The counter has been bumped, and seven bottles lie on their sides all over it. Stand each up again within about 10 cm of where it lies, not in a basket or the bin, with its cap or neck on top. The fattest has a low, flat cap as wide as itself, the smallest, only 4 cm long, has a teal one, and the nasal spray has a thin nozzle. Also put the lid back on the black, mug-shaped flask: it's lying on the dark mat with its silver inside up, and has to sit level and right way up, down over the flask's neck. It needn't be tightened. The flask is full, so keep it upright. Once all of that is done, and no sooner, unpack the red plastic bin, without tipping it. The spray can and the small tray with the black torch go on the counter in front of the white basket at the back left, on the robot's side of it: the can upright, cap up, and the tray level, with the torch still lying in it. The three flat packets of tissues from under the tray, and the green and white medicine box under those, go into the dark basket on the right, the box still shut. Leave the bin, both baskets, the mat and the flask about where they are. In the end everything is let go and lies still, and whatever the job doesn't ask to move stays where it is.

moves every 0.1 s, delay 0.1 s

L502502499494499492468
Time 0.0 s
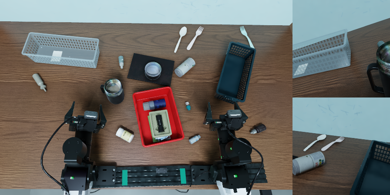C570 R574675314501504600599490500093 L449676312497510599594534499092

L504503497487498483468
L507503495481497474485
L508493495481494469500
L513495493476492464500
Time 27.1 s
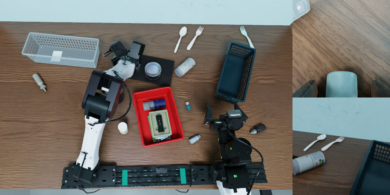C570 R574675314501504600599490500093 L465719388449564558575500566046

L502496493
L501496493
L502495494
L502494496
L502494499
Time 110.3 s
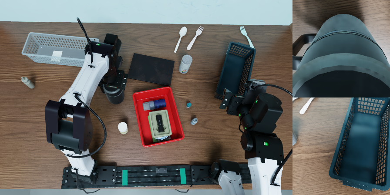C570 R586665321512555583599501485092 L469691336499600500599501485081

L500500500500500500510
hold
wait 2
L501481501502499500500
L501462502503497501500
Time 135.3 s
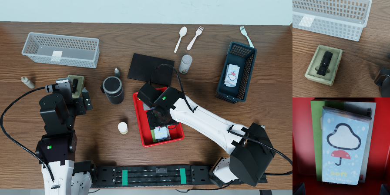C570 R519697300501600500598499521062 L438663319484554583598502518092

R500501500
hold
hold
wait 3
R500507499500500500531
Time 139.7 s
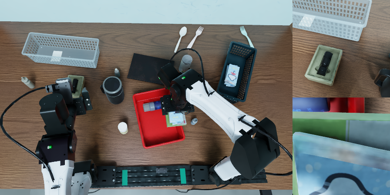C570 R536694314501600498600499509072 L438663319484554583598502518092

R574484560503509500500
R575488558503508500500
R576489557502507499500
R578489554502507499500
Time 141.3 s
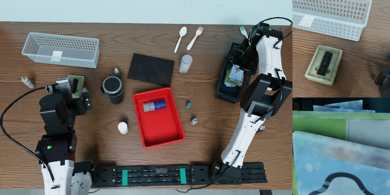C570 R608708364498600498594501466072 L438663319484554583598502518092

R501500502502502498500
R503494502502502498500
R503492502502502498500
R504492502502502498500
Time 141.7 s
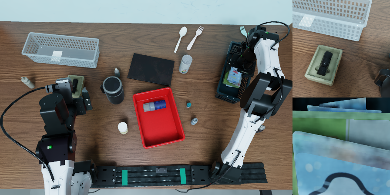C570 R608711363498600498594501465072 L438663319484554583598502518092

R504492502502502498500
R504492501502502498500
R504492501502502498500
R504492501502502498500
R504492501
R504492501
R504492501
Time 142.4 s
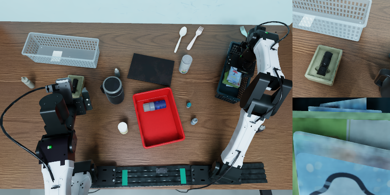C570 R608711364499600498593500464073 L438663319484554583598502518092

R503493500
R502493501
R501495501
R501498500
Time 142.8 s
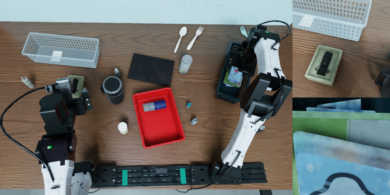C570 R608710364500600499593499464073 L438663319484554583598502518092

hold
hold
R501500500500500501514 L510499502494507505471
R501500500500500501510 L520499504489513510471
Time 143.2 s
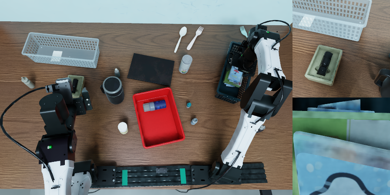C570 R608709364500600499593499464075 L438663319485554582599502517084

R498478500503498500500 L535498505486521515486
R494457500506497499500 L542496505487526518500
R483445487512493498500 L556500504488534521500
R474442476517490497500 L566504504488540522500
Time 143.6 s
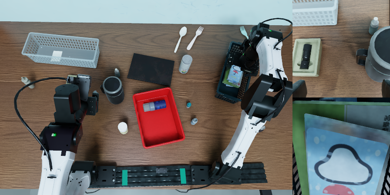C570 R608703362501600502593500464083 L452666320498567574598515490063

R462447451523487495500 L575510502489544520500
R458456437528487494500 L579512500491546518500
R459461430532488492500 L579518499493546516500
R462461435536488492500 L579520499495545515500
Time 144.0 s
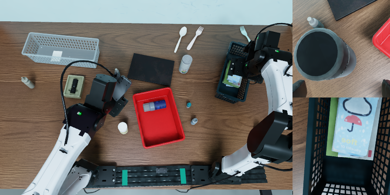C570 R599682346509593536596501472083 L478672321516580558576527442063

R466468444533489492500 L572529498496542513500
R470476451529490493500 L567535498496540512500
R476488466521491495500 L551536497496532510500
R481497476514493496500 L542533498497525507500
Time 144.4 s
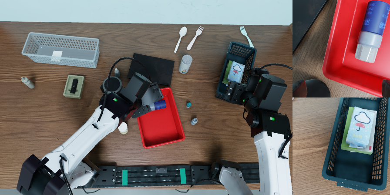C570 R590666326514565575598501480083 L501685320524588542539530413063

R489504488507496499500 L525531496497517505500
R496507494502498500500 L514531493496511504500
R498509500 L505519496499504501500
R499511503497499501500 L499511498500499500500
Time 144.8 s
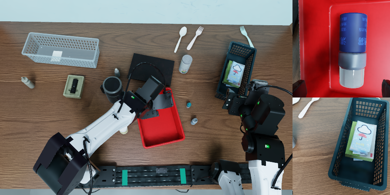C570 R587663320514553584599501483083 L510695320525590535522530407063

R498512504496498501500 L497506498
R498512504496498501500 L497504497
R498511504496498501500 L497505497
R498511504496498501500 L497505497
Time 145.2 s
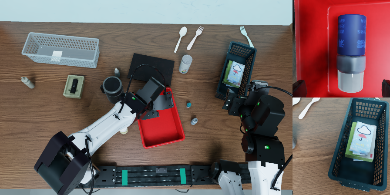C570 R587663320514552584599501483083 L510697320526590536522531407063

R498509504497498501500 L497504497
R499507503 L497504497
R499505502 L498503497
R500502501 L499501498
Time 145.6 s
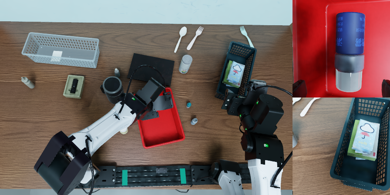C570 R586664321512554583599501485083 L510697320525590535523530407063

hold
hold
hold
L503520505500505500500
L507541510500509500500
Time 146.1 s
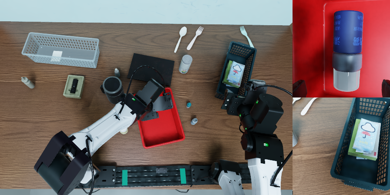C570 R586665321512554583599501485083 L510698320527589537523531408063

L505550509498507502500
L502551503495505504500
L502530503497502502500
L503517503
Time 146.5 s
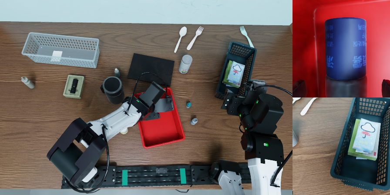C570 R586665321512554583599501485083 L513711323527589536518532407063

L501510501
L500508501
L500507501
L500506501
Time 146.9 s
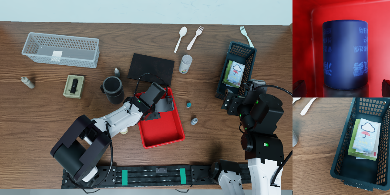C570 R586665321512554583599501485083 L513712324527589536518532407063

L500506501
L500506501
L501504501
hold
L502499502
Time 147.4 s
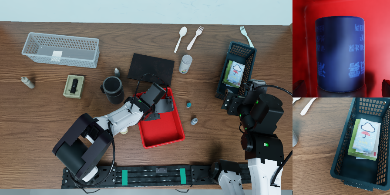C570 R586665321512554583599501485083 L513714323526590534518530406063

L501498502
L501498502
L500498503
L500498503
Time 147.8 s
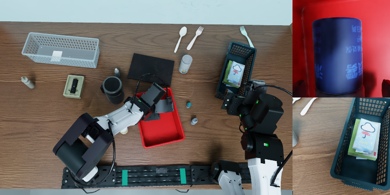C570 R586665321512554583599501485083 L513715323527590533517530406063

L501498502
L501498501
L502498501
L501498501
L501498501
L501498501
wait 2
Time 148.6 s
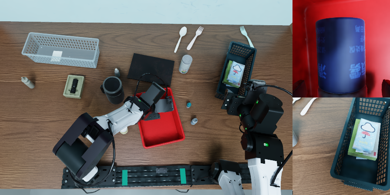C570 R586665321512554583599501485083 L513714323527590534517530406063

hold
hold
L500500500500500499470
L500500500500500499470
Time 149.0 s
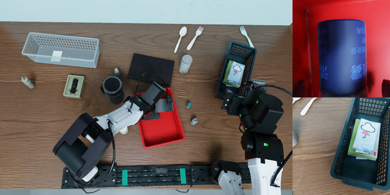C570 R586665321512554583599501485083 L513714324527590534517530406055

L500500499500500499486
L499501499500500500494
L499500499500500500494
L499501499500500500494
L501477503501500498504
L503453506503500497500
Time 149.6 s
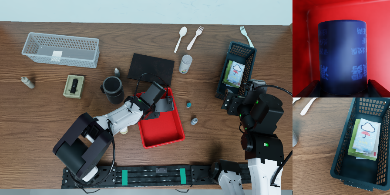C570 R586665321512554583599501485083 L513714323527590533517530406040

L502435509504500496500
L503425513506500495500
L489427515502498497500
L477431517499497499500
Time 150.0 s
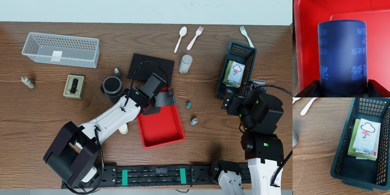C570 R586665321512554583599501485083 L512698325527590533519529406040

L465429517498495499500
L460425514499494498500
L457430509499494498500
L456436507500494497500
